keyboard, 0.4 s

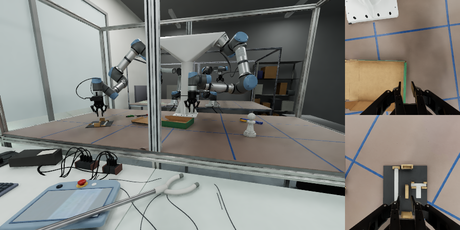R -643 261 1282, 0 100 0, -97 0 -24, 34. L 167 219 1260, 0 100 0, 92 0 -39, 34. Camera 341, 0 20 98, 100 0 0

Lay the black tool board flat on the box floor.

R> a4 f18 s2
